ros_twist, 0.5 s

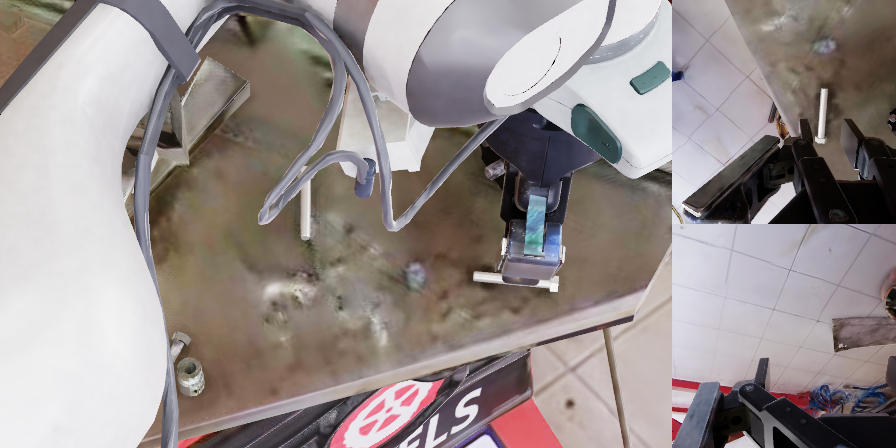R 351 -437 -99, 49 1 -87, 0 100 1, 88. L 530 244 45, 0 0 -100, 90 43 0, 29. Camera 13 55 810, 50 31 -81, 53 -85 1

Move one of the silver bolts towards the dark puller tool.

right_twist: {linear: {x: 0.000, y: 0.000, z: 0.000}, angular: {x: 0.00, y: 0.00, z: 0.00}}
right_gripper: {position: 0.088}
left_twist: {linear: {x: 0.000, y: 0.000, z: -0.010}, angular: {x: 0.01, y: 0.00, z: -0.02}}
left_gripper: {position: 0.029}
